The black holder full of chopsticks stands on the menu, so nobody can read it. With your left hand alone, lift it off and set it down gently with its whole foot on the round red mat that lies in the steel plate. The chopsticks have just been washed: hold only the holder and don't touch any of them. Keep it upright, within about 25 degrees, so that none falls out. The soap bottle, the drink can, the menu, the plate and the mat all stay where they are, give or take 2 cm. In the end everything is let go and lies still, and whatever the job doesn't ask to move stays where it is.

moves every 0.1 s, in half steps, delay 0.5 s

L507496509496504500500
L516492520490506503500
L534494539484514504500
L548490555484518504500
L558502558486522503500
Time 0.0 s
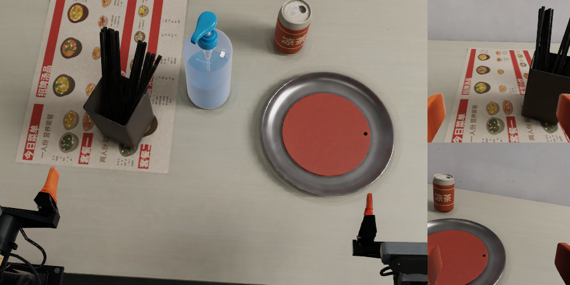C570 R571687293509515598598481494100 L424690307516522596599494485100

L564514558488522505500
L562522552490522505500
L561530544494520505500
L556534534496518504500
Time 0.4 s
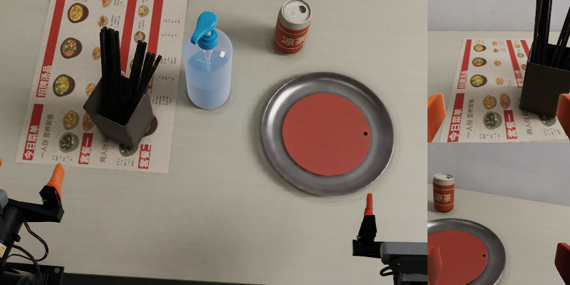C570 R571687293509515598598481494100 L427692310519531593598495482100

L549532529500518504500
L539530522500514504500
L534528515500512502500
L529528507500510500500
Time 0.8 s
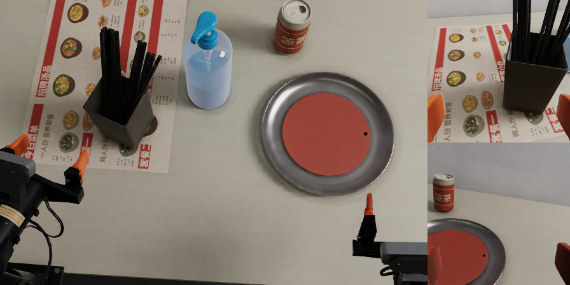C570 R571687293509515598598481494100 L436697318528541587595496470100

L521524504502506500500
L516522502502504500500
L512518501502504500500
L510518501
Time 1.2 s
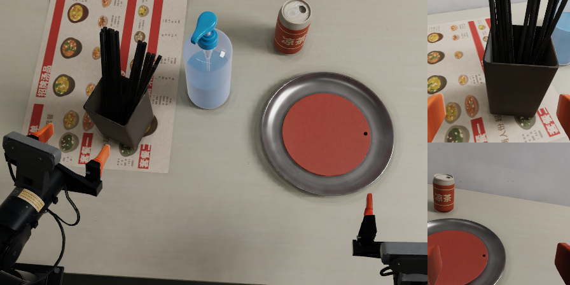C570 R571687293509515598598481494100 L443702323535543583592499462100

L510518501500504500500
L510518501
L508514499
L506510497
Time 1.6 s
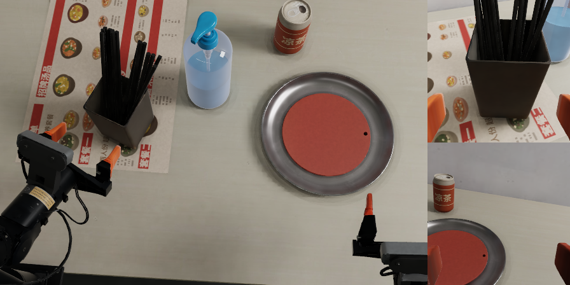C570 R571687293509515598598481494100 L446705324538543582591499458100

L504506496
L500506496
L500506496
L500506496
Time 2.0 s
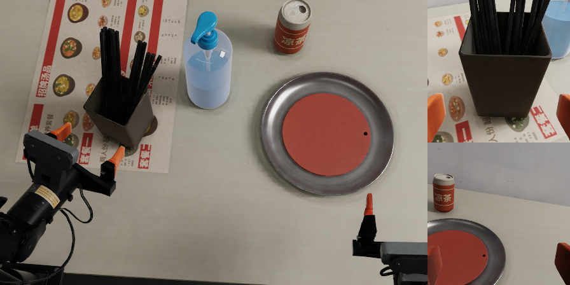C570 R571687293509515598598481494100 L448708325539544581590500457100

L500506496
hold
hold
hold
hold
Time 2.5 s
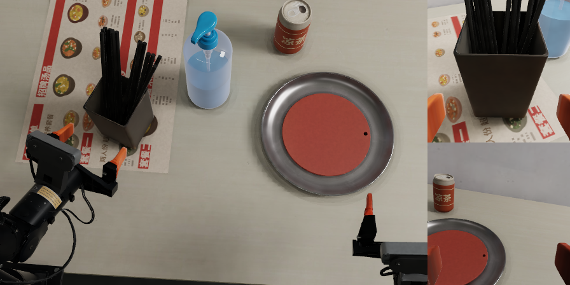C570 R571687293509515598598481494100 L448709324539544581590500456100

L505504514
L509508525
L519508544
L528502559
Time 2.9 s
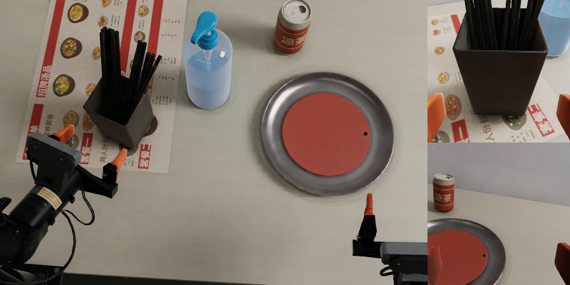C570 R571687293509515598598481494100 L448709324539544581590499457100

L533500565
L531500565
L528498559
L526498556
L521496544
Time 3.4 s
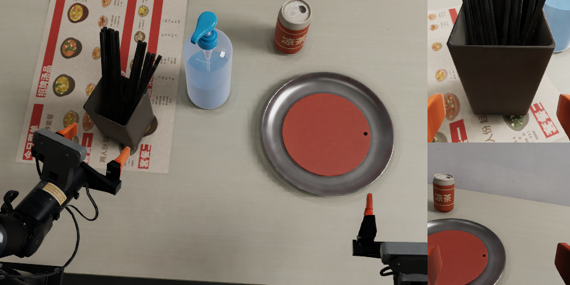C570 R571687293509515598598481494100 L450713327539546580590500456100

L516494535
L511492525
L508492519
L503494514500502500469
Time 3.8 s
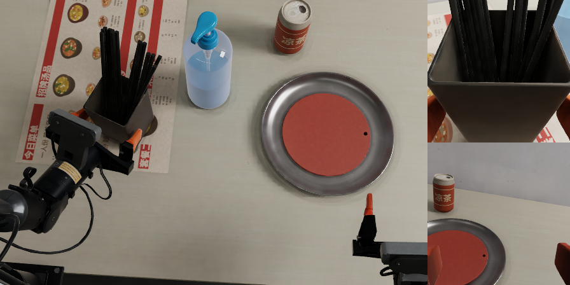C570 R571687293509515598598481494100 L454714336539546580590500456100

L503494510500502500469
L503496508500500500482
L503496508500500500485
L503496508500500500485
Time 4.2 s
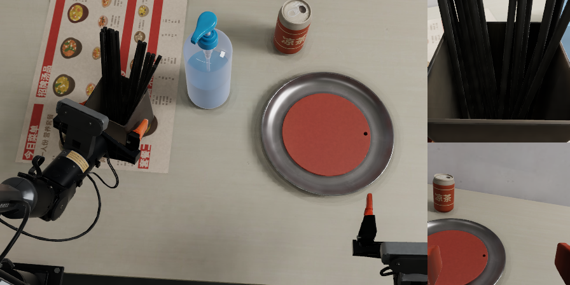C570 R571687293509515598598481494100 L457714340539545580590500456100

L501496506500500500485
L500488504
L500478502
L500462498
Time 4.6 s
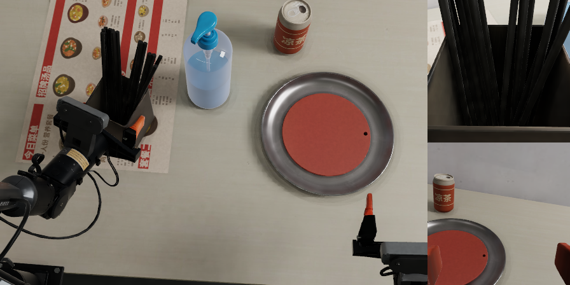C570 R571687293509515598598481494100 L457714341539545580590500456085

L498444496
L495430492506500495490
L495416492511500493490
L500424502515500490490
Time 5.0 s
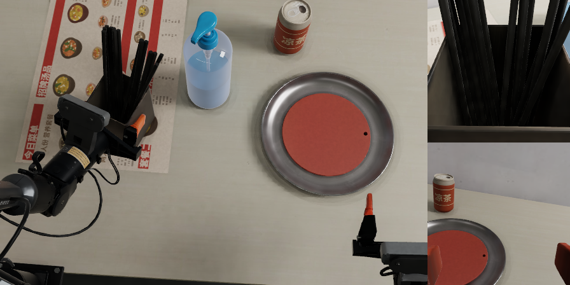C570 R571687293509515598598481494100 L457714341539546580590500456085

L505440510515500492490
L507452513515500492490
L508456515515500492490
L510454517517500490490
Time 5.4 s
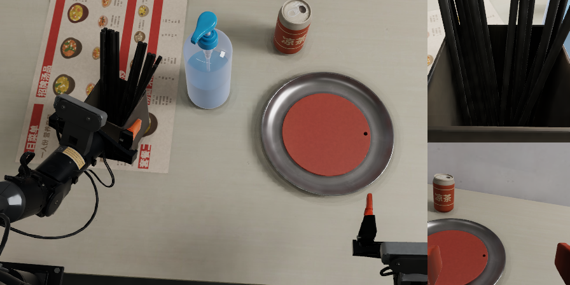C570 R571687293509515598598481494100 L455712338538552577590501456085

L510452517517500490490
L510458517515500492490
L507468513511500493490
L505482508506500495490
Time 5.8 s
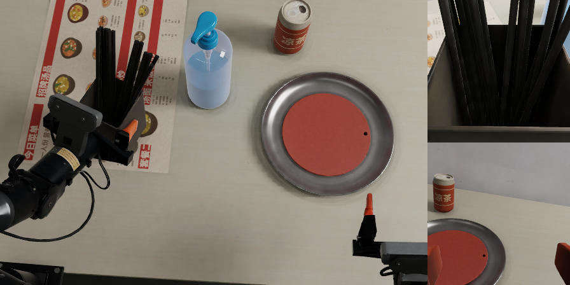C570 R571687293509515598598481494100 L454709337537553576590501456085

L500494502
hold
hold
hold
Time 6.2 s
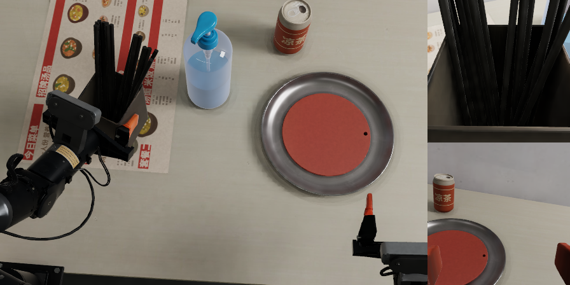C570 R571687293509515598598481494100 L455705338539548579590501455085

hold
L502496482500504500490
L502490464500506502490
L512486438498512502490
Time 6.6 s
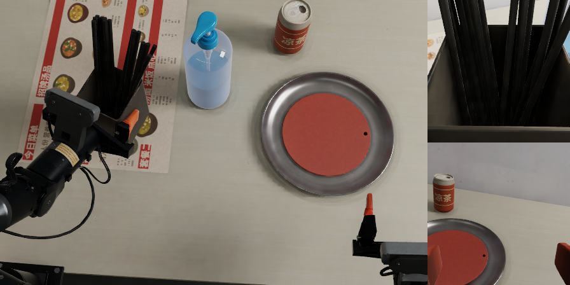C570 R571687293509515598598481494100 L456703339539545580590500456085

L520492420496518504490
L519502428494518505490
L531504434494520505490
L548502437494524505490
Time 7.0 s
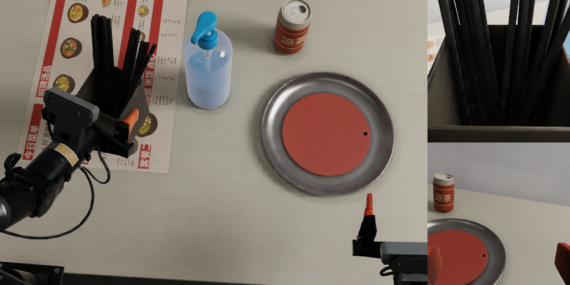C570 R571687293509515598598481494100 L456701339540544580589500455085

L561498433494530505490
L543502451494522505490
L550500463496520504490
L565496469498522502490
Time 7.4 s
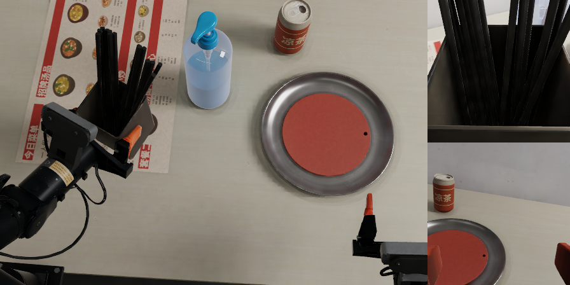C570 R571687293509515598598481494100 L459696329547542577585500448085

L581490469500524502490
L562498479498518502490
L563504485498516504490
L571506489498516504490
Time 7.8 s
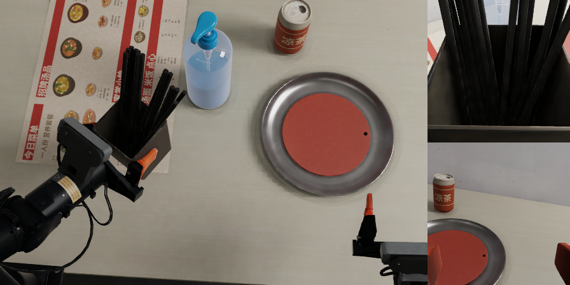C570 R571687293509515598598481494100 L467695320557544569577500437085

L587504489498518502490
L568504493500514502490
L568502499500510500490
L577504502500510502490
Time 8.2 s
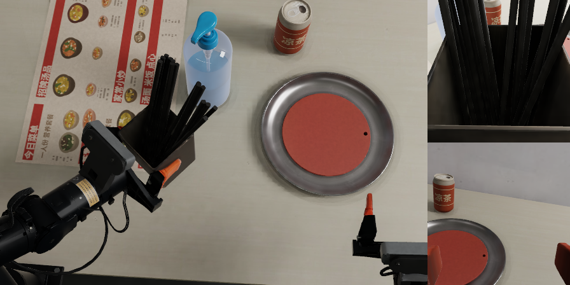C570 R571687293509515598598481494100 L478693316565543562569500428085

L589506503500512502490
L566506501502510502490
L567508505502508502490
L573510508500506502490
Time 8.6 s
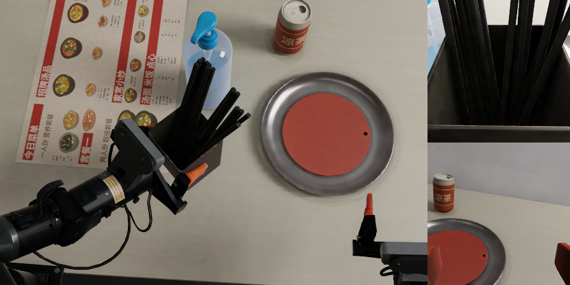C570 R571687293509515598598481494100 L489693315570544557563499423085

L588510511500508500490
L567508507
L566512511
L572514515500504502490
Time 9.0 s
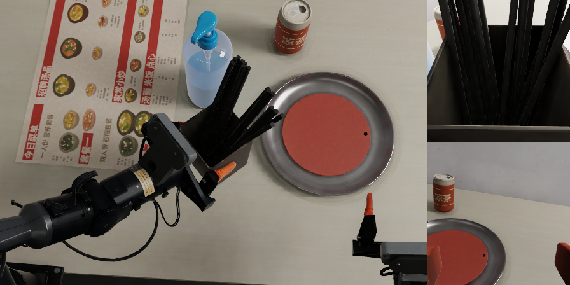C570 R571687293509515598598481494100 L502693316573543553559500419085

L584516517500506502490
L564514511
L562520512
L568524515
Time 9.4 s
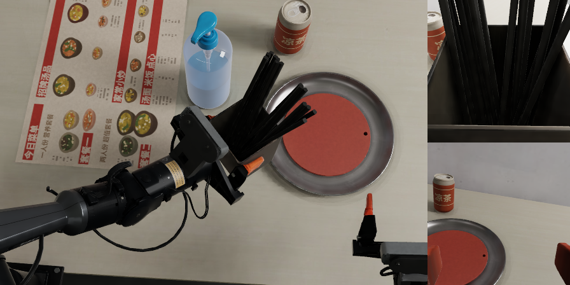C570 R571687293509515598598481494100 L512693318574543551557499418085

L581528522500504504490
L560524514
L558526516
L564530519
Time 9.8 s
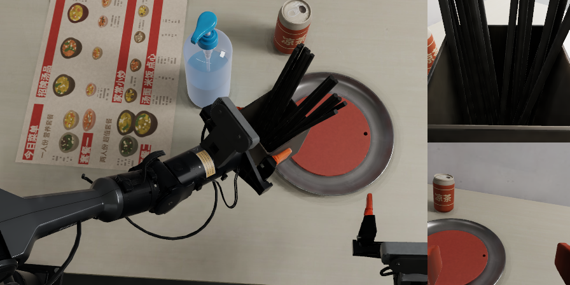C570 R571687293509515598598481494100 L524694322576542551556499417085

L573532525
L556530516
L547532511
L541532510498504502490
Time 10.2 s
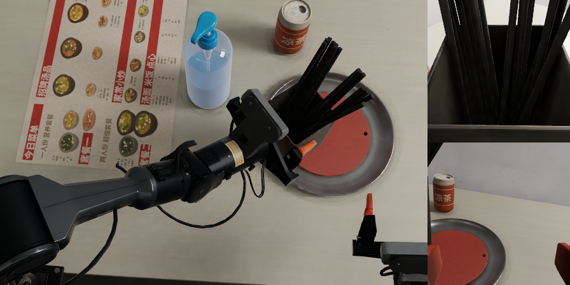C570 R571687293509515598598481494100 L535697326576541550555500417085

L539532508
L533530507
L524522501
L520520498
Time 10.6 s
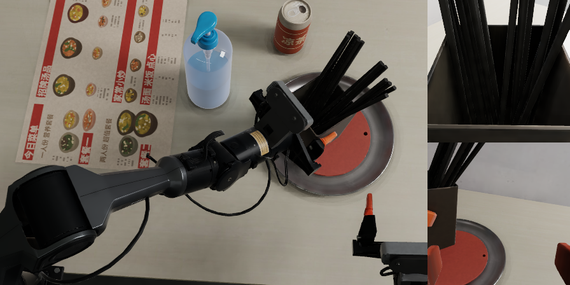C570 R571687293509515598598481494100 L544701331576542550555500417085

L516518496
L516518496
L514520495
L514518495
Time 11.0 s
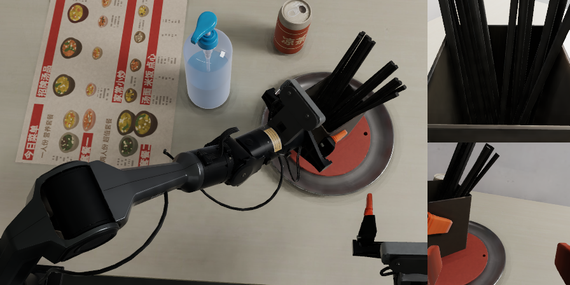C570 R571687293509515598598481494100 L550705333576542550555500416085

L514518495
L512510495
L510502495
L507498493
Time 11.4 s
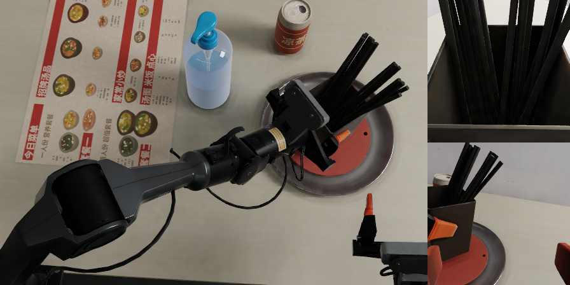C570 R571687293509515598598481494100 L552708334576542549555500416085

L507496493
L507496493
L507498493
L505498493
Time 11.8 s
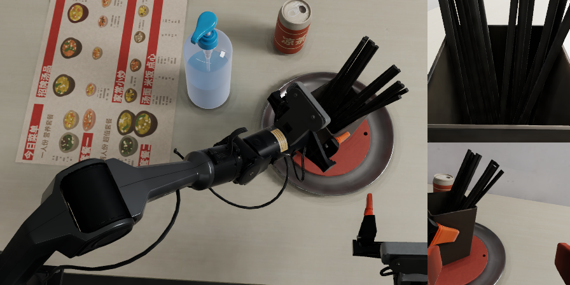C570 R571687293509515598598481494100 L552711335576544549554500416085

L504500496
L502500496
hold
hold
hold
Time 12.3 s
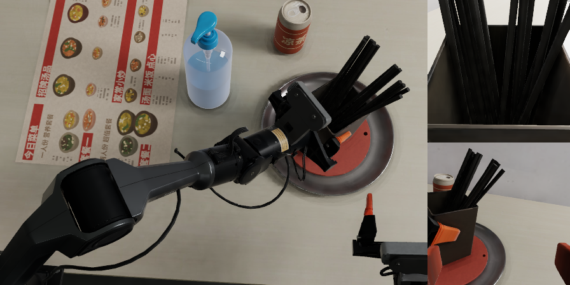C570 R571687293509515598598481494100 L553711335576543549554500416085

hold
L500504500
L500510500
L500512500
L500512500
L498512500
L498512500
L498512500
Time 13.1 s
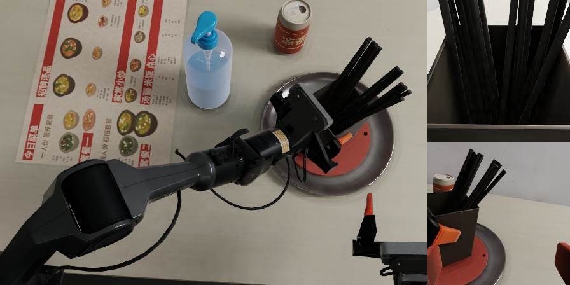C570 R571687293509515598598481494100 L553711334576543549554500416085

L498512498
L498514498
L496514498
L496514498
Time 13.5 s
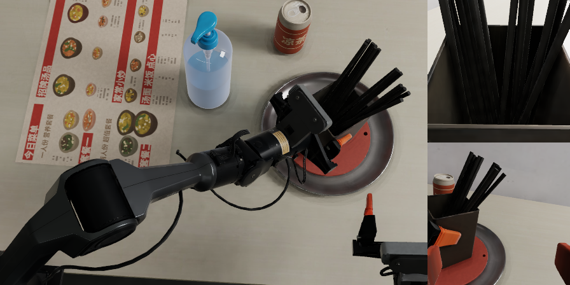C570 R571687293509515598598481494100 L554712334576543549554500416085

L496516498
L496518498
L496520498
L500500500500500500490
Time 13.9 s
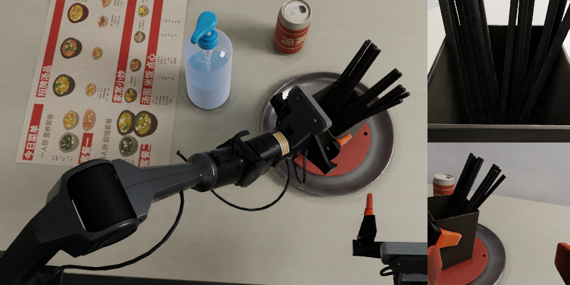C570 R571687293509515598598481494100 L554713334576542549554500416085

hold
hold
hold
L500504500500500500516
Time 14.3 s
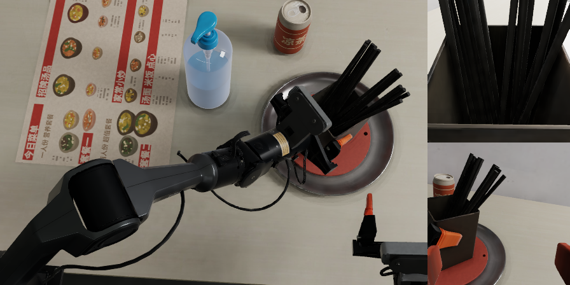C570 R571687293509515598598481494100 L554713335577541549554500416085

L500502500500500500516
L498504500500500500512
L493522495495500507500
L491534493493500511500
L491534493493500509500
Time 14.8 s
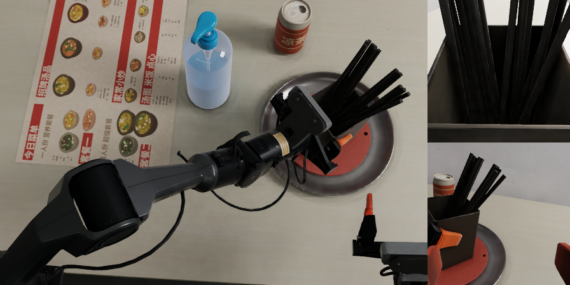C570 R571687293509515598598481494100 L554713335577541549554500416087

L491530495495500509500
L481522488497500506500
L470518481
L452504469
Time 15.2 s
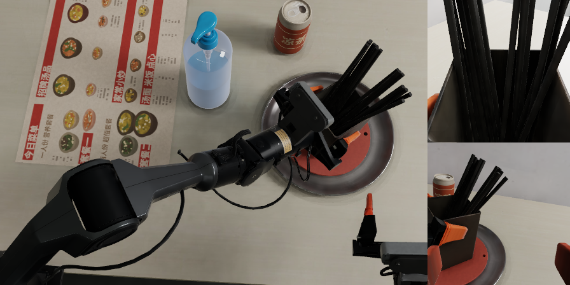C570 R571687293509515598598481494100 L555709335578536550554500416099

L442484462
L461474474503500494500
L465468477503500494500
L466466479
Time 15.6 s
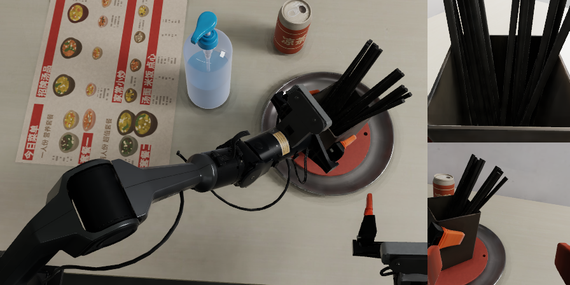C570 R571687293509515598598481494100 L553712334577540549554500416099

L463468478
L474472483
L474460481
L470446479
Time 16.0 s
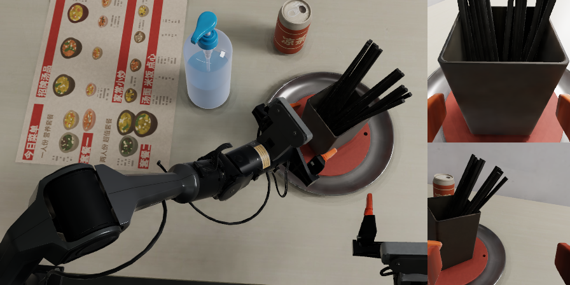C570 R571687293509515598598481494100 L545712329576542549554501416099

L476454484
L487474493
L494494497
L496502498
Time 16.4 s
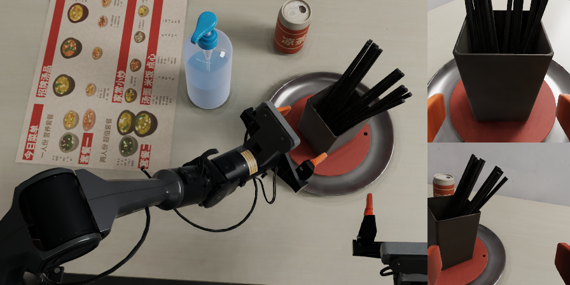C570 R571687293509515598598481494100 L539708325576542549554501416099

hold
hold
hold
hold
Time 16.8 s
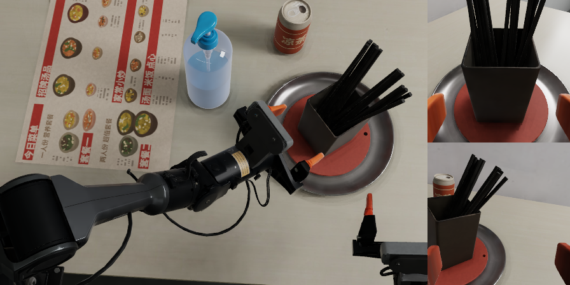C570 R571687293509515598598481494100 L537702323577539550554500416099

hold
hold
hold
hold
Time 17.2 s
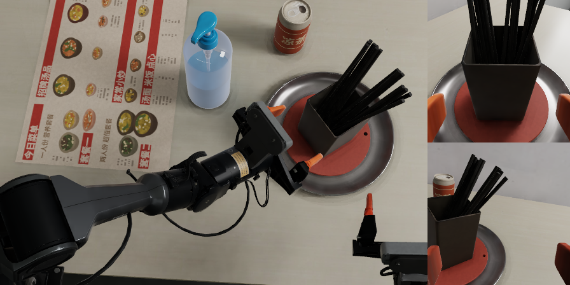C570 R571687293509515598598481494100 L536702323577540550554500416099

hold
hold
hold
hold
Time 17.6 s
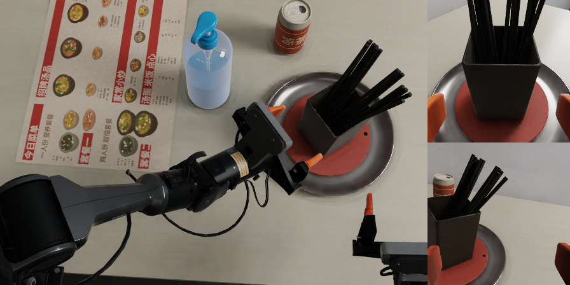C570 R571687293509515598598481494100 L536702323577540550554500416099

hold
hold
hold
hold
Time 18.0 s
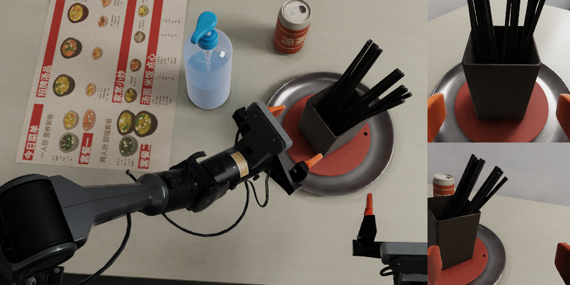C570 R571687293509515598598481494100 L536702323577540550554500416099

done
